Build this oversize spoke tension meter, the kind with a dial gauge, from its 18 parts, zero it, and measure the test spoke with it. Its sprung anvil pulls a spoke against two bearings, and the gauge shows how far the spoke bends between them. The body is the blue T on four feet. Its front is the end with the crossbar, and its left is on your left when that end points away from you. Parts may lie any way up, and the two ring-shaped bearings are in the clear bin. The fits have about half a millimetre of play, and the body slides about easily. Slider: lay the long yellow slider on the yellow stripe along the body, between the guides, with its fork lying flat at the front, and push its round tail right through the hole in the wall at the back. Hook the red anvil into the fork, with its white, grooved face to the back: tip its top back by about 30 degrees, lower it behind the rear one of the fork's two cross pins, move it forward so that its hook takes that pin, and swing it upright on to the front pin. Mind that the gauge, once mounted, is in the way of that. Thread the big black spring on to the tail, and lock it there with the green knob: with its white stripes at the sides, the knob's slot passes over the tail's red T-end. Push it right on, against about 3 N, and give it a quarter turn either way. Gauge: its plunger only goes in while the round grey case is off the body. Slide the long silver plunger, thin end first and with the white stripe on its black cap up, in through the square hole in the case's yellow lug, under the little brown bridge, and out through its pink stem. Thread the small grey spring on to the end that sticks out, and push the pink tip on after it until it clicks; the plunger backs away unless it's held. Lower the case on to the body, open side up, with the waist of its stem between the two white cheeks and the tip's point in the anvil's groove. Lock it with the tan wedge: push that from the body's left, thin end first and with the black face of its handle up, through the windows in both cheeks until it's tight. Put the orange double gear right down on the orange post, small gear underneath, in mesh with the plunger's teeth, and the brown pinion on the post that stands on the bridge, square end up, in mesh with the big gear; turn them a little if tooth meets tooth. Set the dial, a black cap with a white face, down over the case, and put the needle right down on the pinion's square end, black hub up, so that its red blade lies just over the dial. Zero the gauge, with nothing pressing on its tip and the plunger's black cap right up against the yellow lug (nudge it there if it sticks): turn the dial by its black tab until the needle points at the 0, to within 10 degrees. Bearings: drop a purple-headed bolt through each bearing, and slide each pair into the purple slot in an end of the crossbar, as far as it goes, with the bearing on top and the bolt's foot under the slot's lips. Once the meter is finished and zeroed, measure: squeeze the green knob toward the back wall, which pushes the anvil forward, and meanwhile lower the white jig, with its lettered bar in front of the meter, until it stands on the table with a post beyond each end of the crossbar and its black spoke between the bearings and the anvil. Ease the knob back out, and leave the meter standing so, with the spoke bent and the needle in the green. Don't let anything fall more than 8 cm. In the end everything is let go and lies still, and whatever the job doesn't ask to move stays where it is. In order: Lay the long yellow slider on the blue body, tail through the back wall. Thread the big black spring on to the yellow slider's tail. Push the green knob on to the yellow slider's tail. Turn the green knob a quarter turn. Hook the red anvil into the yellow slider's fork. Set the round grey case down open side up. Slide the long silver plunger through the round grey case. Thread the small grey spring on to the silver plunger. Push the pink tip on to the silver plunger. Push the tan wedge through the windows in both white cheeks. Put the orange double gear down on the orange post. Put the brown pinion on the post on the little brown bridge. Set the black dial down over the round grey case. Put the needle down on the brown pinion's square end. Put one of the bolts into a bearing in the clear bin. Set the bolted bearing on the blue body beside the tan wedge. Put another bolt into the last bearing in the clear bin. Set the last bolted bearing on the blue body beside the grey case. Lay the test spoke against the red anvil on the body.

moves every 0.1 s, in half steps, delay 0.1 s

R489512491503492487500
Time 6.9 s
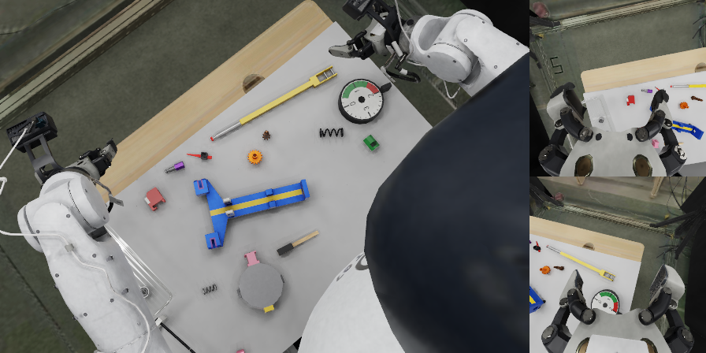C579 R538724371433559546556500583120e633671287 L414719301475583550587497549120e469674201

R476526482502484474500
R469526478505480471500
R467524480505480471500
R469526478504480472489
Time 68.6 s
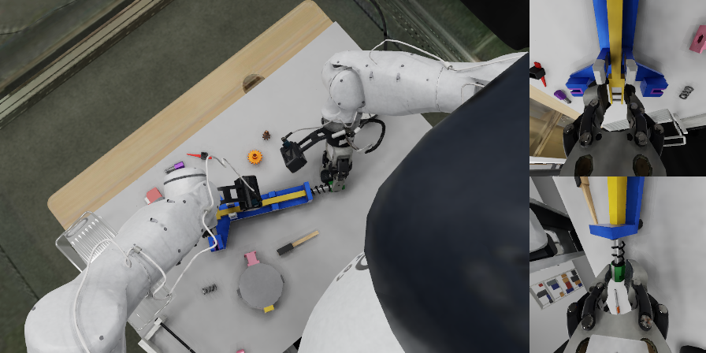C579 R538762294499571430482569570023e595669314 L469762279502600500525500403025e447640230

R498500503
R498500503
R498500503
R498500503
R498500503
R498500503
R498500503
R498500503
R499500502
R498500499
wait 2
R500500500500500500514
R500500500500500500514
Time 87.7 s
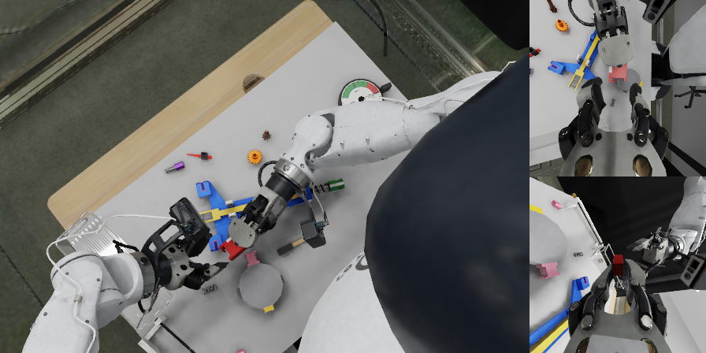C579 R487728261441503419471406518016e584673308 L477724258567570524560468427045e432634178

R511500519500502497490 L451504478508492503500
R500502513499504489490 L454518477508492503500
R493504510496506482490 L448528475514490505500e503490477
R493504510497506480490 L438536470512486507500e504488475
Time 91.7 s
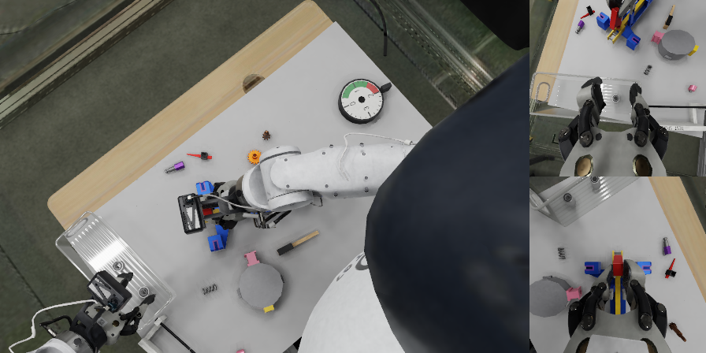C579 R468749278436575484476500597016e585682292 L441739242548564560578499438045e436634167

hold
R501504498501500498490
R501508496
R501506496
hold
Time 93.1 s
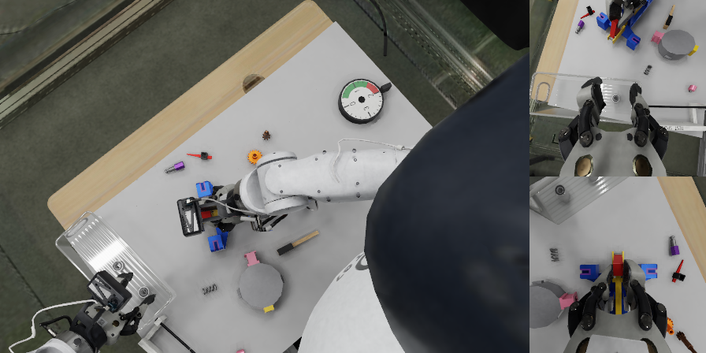C579 R466755278436576485476500597016e582682290 L441739242548564560578499438045e436634167

hold
R497500498
R494498498
R491498498
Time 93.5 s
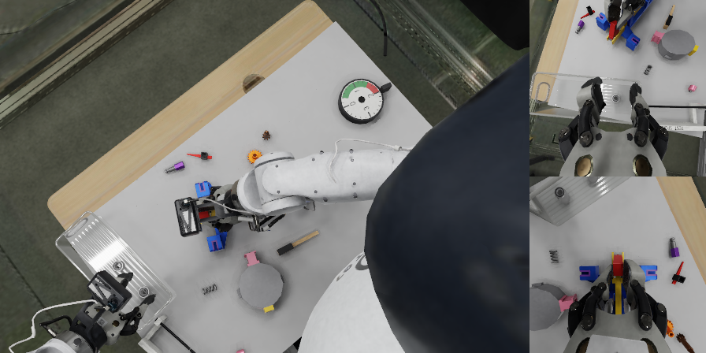C579 R466755277436576485476500597016e580682290 L441739242548564560578499438045e436634167

R490496497
R491496498501500496490
R491496498502500491490
R490498497503500482490
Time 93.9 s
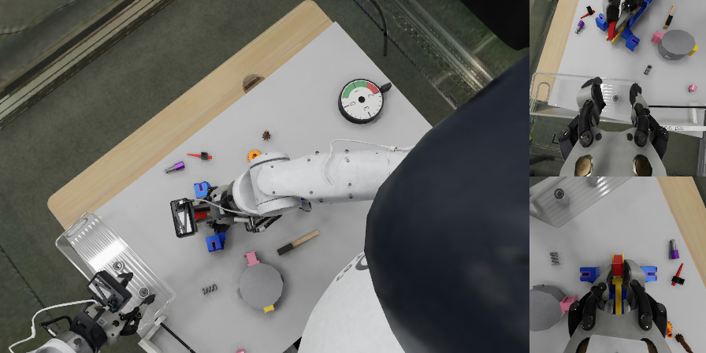C579 R464755277439578485476500597016e577681289 L441739242548564560578499438045e436634167

R490500497505500476490
R490500497508500473490
R492502497506500472490
R494504498506498472490
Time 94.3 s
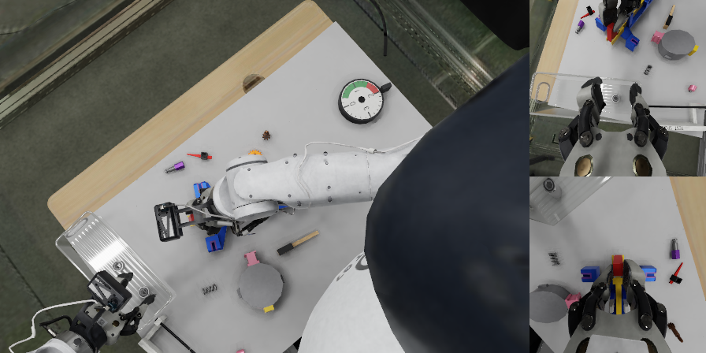C579 R463755277455588489476500597016e567678288 L441739242548564560578499438045e436634167

R496504499506498472490
R496504499508500470490
R497506500508500470490
R499504502505500481490
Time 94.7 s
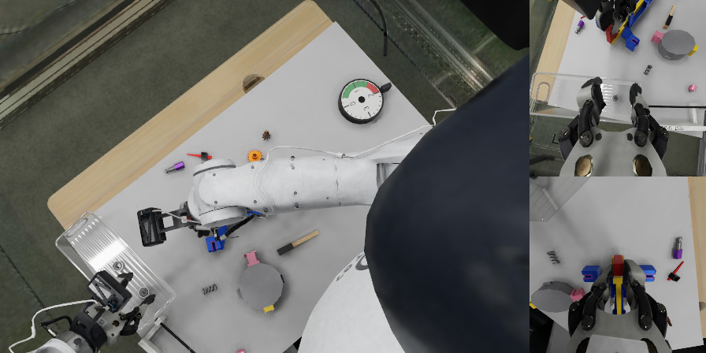C579 R461756276473596493476500597016e556673285 L441739242548564560578499438045e436634167

R502502501502500494490
R503502502
R503502502
hold
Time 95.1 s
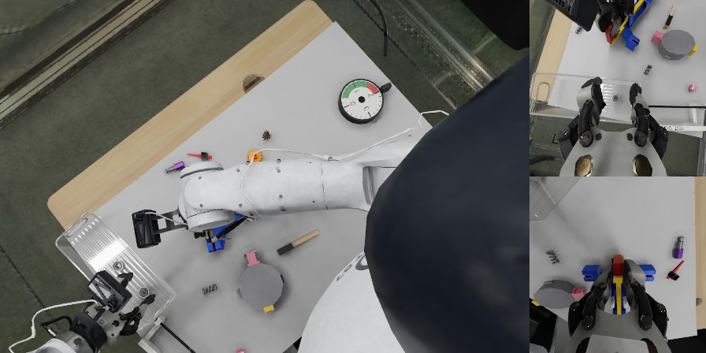C579 R461756276476597494476500597016e551671284 L441739242548564560578499438045e436634167

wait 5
R502502501500500500514
R502502501500500500512
R500502500500500500509
R495498496
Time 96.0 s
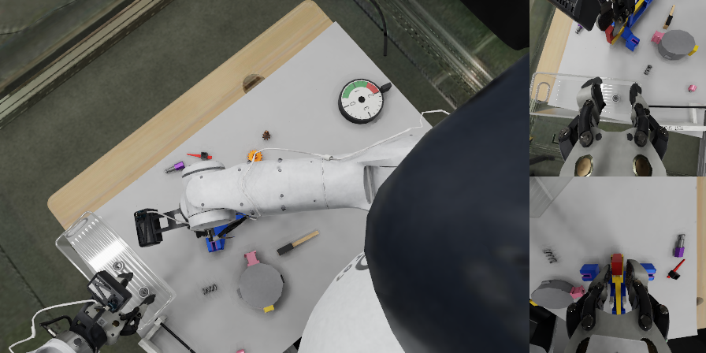C579 R462757277476597494476500597026e552671284 L441739242548564560578499438045e436634167

R494496495
R494494495
R494494495
R495496496
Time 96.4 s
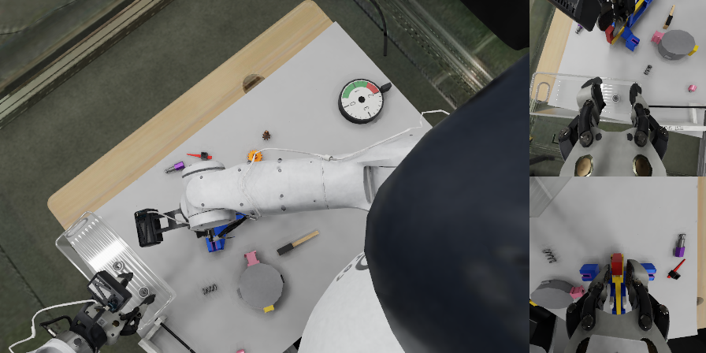C579 R462756277476597494476500597027e552671284 L441739242548564560578499438045e436634167

R495496496
R496496499
R496498499
R496498499
R496496499
R496496499
R496496499
R496496499
R496496499
R496496499
R496496499
R497498500
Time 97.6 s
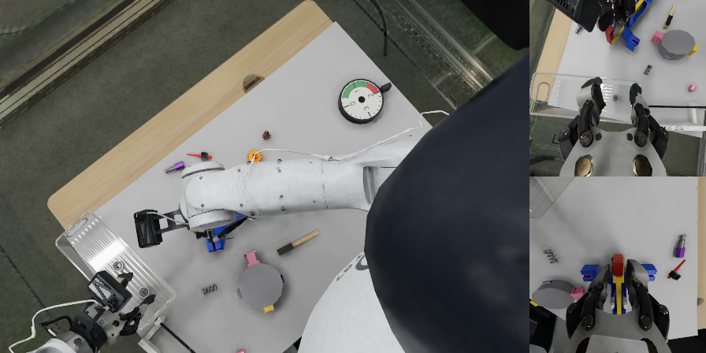C579 R462756276476597494476500597027e552671284 L441739242548564560578499438045e436634167

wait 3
R507472500500498500500
R517446501
R528464484500484500500
R540492468500468500500
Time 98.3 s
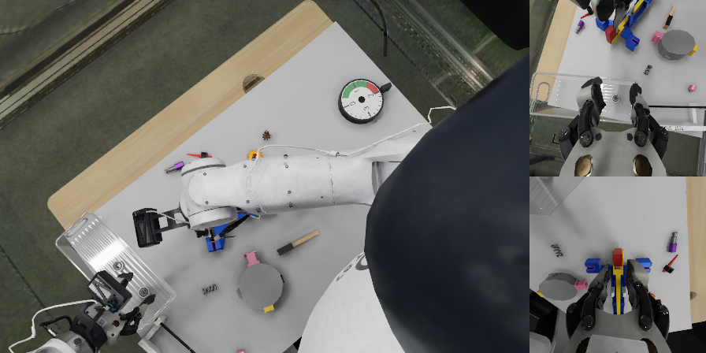C579 R464749276476597494471499596027e556673287 L441739242548564560578499438045e436634167

R549508459500464500507
R549510459502464501507
R550510458502462501521
R549510459502462501517
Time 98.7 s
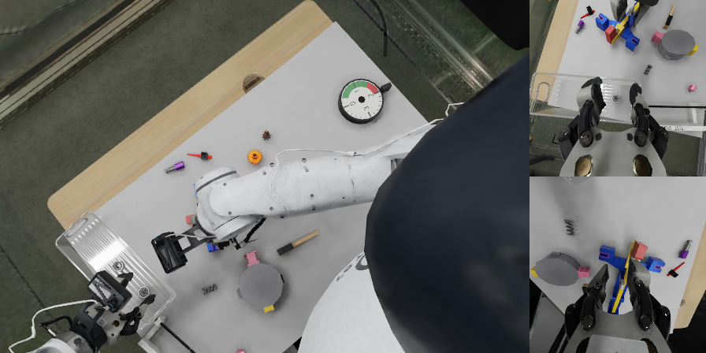C579 R472750269477597489449498586036e562676289 L441739242548564560578499438045e436634167

R547510458502462501526
R547510458502462501518
R547510458500462503524e525500524
R548510461500462503516e525500524
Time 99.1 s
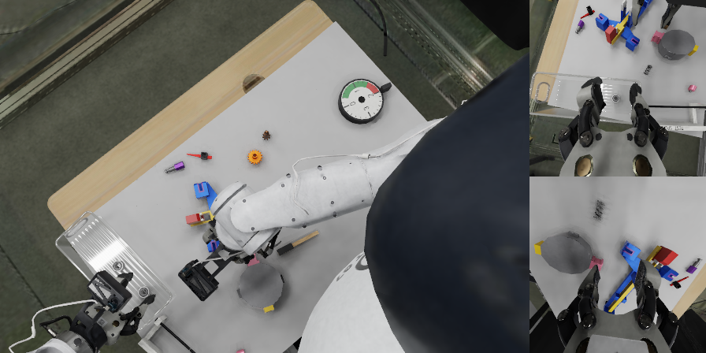C579 R482751259480596482425496566071e569677293 L441739242548564560578499438045e436634167

R548508464502462504523
R545506461501464506516
R544508463499466504522
R538508471500470503515
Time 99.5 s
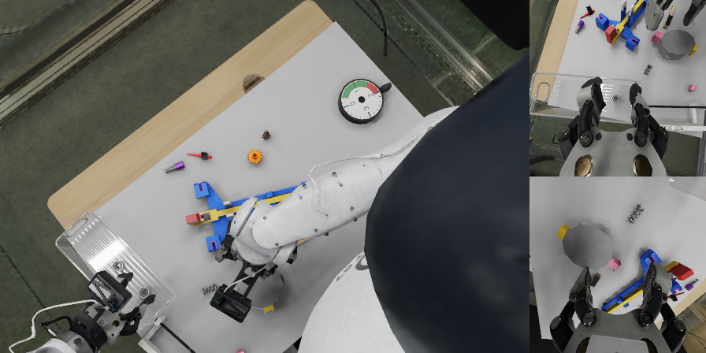C579 R490752252481596478411493546096e573677296 L441739242548564560578499438045e436634167

R530506478500476503508
R517502488499488502500
R515504491500490500506
R515504491502488501506e495488519
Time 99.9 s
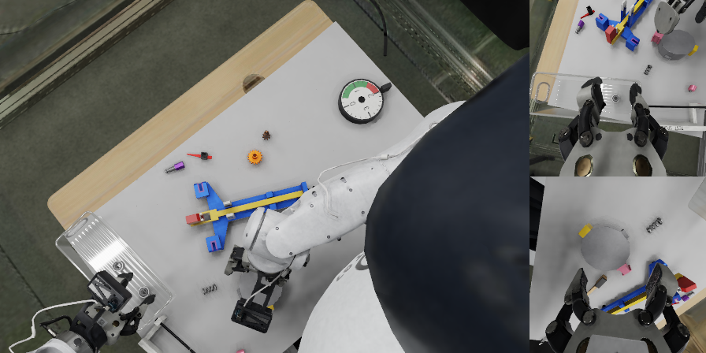C579 R495753247483595475405491531109e574677298 L441739242548564560578499438045e436634167

R516502489500490503500e495486524
R514502495500490503500
R513504493500490500500
R513504493500490500500
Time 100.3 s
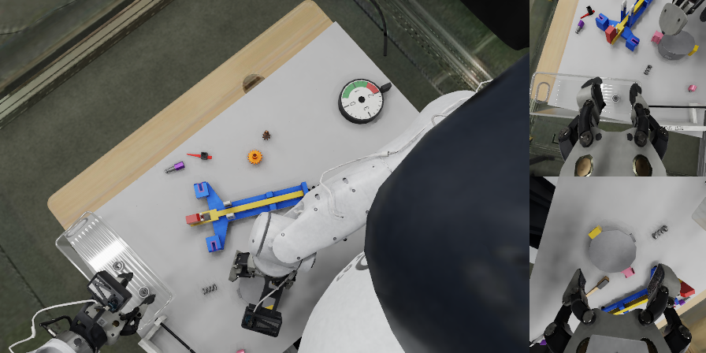C579 R497753245483595473404490525112e574675301 L441739242548564560578499438045e436634167

R512502491500490503500
R509502495e492488514
R506502499e490490513
R502502504
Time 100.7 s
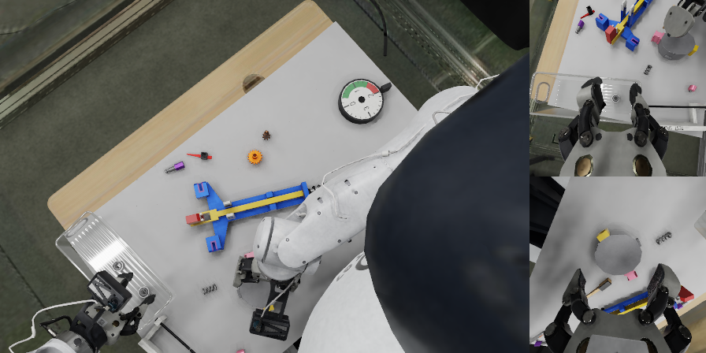C579 R499753244483595473403489520112e573674302 L441739242548564560578499438045e436634167

hold
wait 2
R498514496499500492500
R495526494498498486500
R490526493497498488500
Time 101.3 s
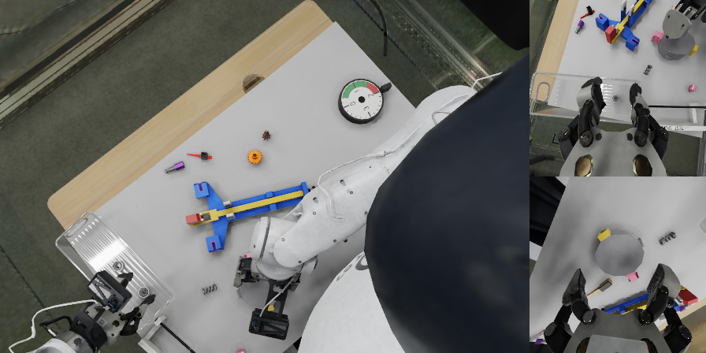C579 R499756243489595472402494519112e571674301 L441739242548564560578499438045e436634167

R492518494499498492500
R495514496e473486502
R498512496e478486509
R499514502
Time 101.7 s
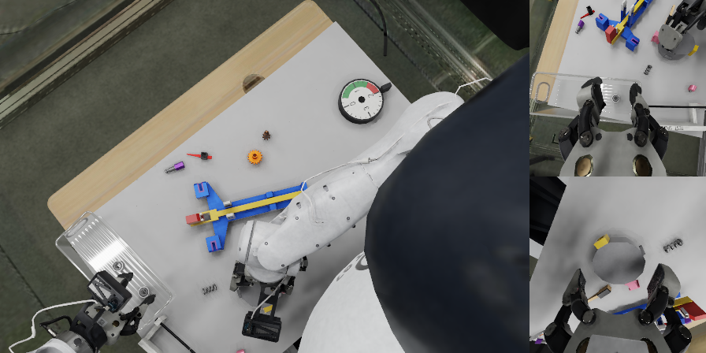C579 R498759242492595471402498518112e566673299 L441739242548564560578499438045e436634167

R500514497
R498514496
R502514494
R501508496e490494503
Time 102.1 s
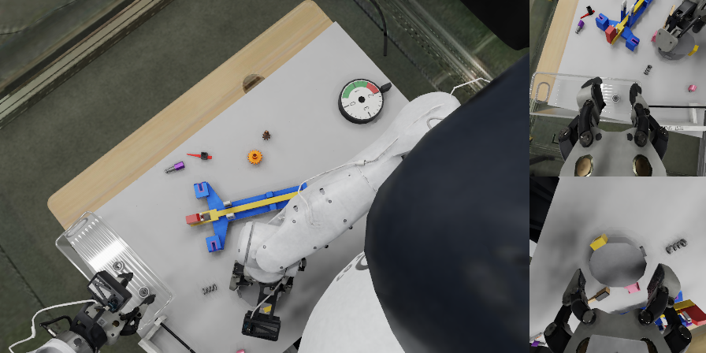C579 R498762241492596471402497518112e564672299 L441739242548564560578499438045e436634167

R502504497e491492505
hold
hold
hold
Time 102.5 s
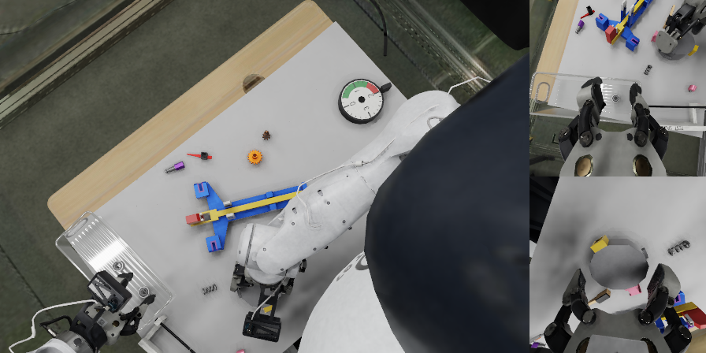C579 R498763241492596471402498518112e563671299 L441739242548564560578499438045e436634167

hold
R498500499500502500460
R500500500500500500460
R500500500500500500460
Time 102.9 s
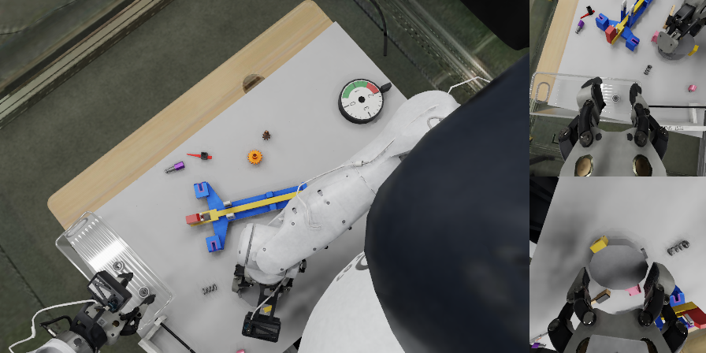C579 R498763241492595471402498519094e563671299 L441739242548564560578499438045e436634167

R500500500500500500460
R500500500500500500460
R500500500500500500460
hold
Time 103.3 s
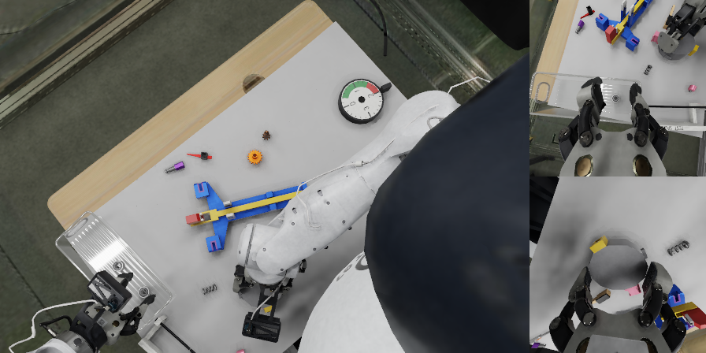C579 R498763241492595471402498518094e564671300 L441739242548564560578499438045e436634166

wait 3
R502472501 L520490507512510504500
R502444501 L538478516525518509500
R499432512487504507490 L549474518530522508500
R501436521477506513490 L552474515530522508500
R509444537473510515490 L549474518530520508506
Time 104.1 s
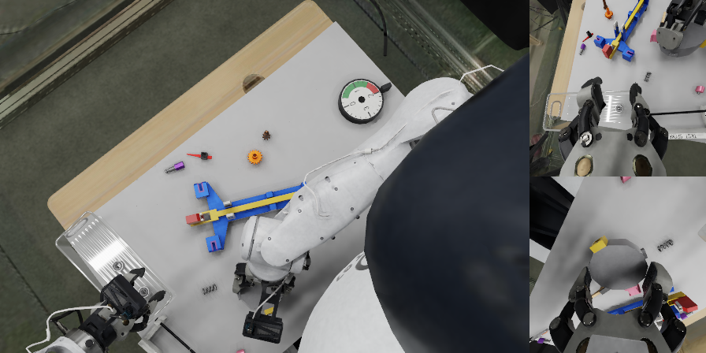C579 R498752242489593465402496520094e568670305 L448735246552556564569516429045e436634166

R508442536468512516490 L551474516530520508506
R510444543468512516490e569468558 L549474518531518509517
R508442542468510516490e565466553 L552472517533516510515
R512444544469510514490 L552472517533516510516
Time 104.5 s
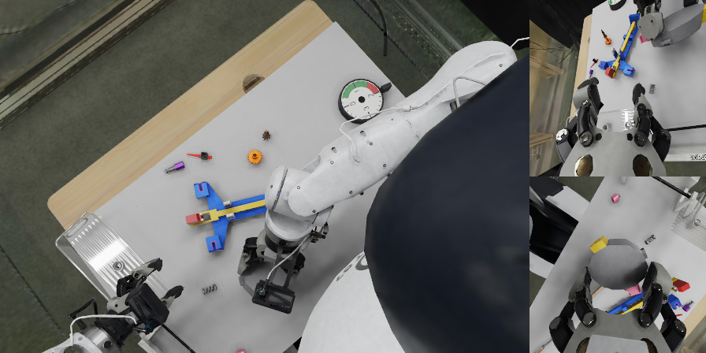C579 R500738249474578443405491530094e584665317 L458729250558544569555541427063e436635166

R511446541466510514490 L551472516531516509509
R511446541466510514490 L549474518533516510505
R511446541466510512490 L551472519533514510500
R514446538466508512490 L551472519533514510507
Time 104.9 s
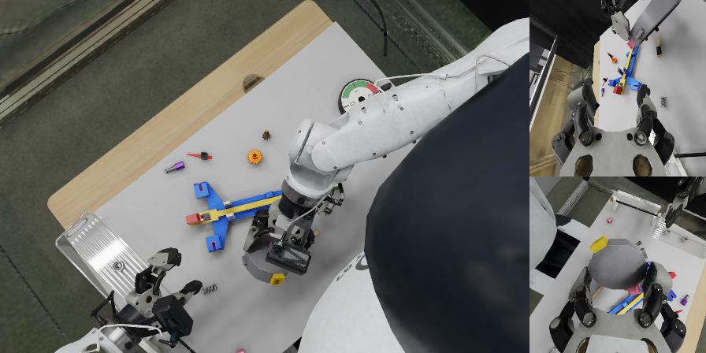C579 R502726256463558427409490539094e595660323 L468723254562532571543562434072e437636166

R512448540466508512490e534472518 L549472518534512511507
R512450540466508512490e526474515 L548472519534510511518
R512450544466508512490 L549472518533510510515
R513450543464506510490 L548470519535510510512
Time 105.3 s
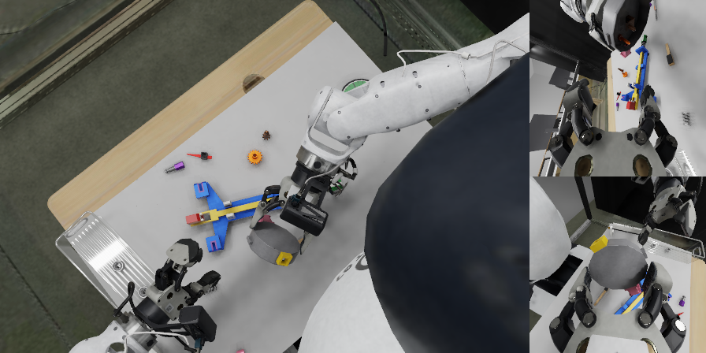C579 R504714263454532417412493546094e602656325 L477718258566520572532580449091e438639167

R511450541464506510490 L548472519535508510505
R511450539464506510490 L548474519534506511500
R511450539464504510490e498488509 L548472519534506511500
R507474523481502505490e490484513 L548470519534504511505e514528501
